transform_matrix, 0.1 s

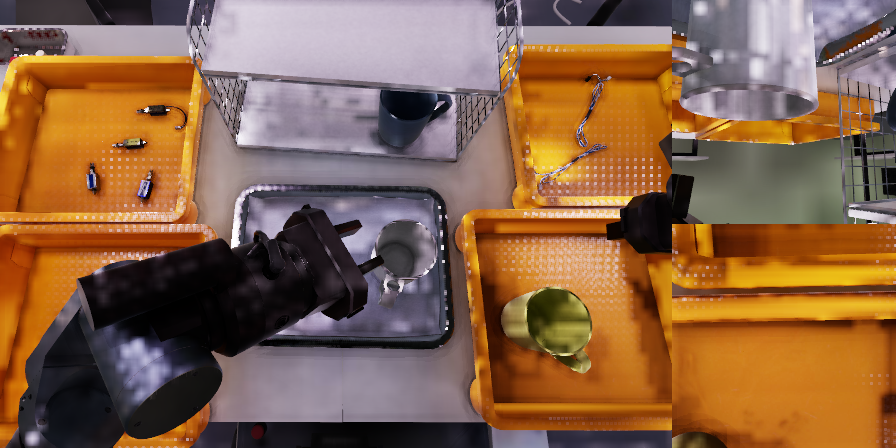R 259 -368 156, 13 2 -99, -2 -100 -2, 45. L 234 -23 176, 42 -71 -56, 86 51 0, 36. Camera 134 9 602, 28 0 -96, 1 -100 0
right matrix: 0.991 -0.020 0.135 0.259 -0.023 -1.000 0.019 -0.368 0.134 -0.022 -0.991 0.156; gripper: 0.045
left matrix: -0.285 0.861 0.422 0.234 0.482 0.509 -0.714 -0.023 -0.829 0.000 -0.560 0.176; gripper: 0.036

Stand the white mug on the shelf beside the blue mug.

left matrix: -0.283 0.860 0.424 0.238 0.482 0.509 -0.713 -0.025 -0.829 0.002 -0.559 0.174; gripper: 0.037
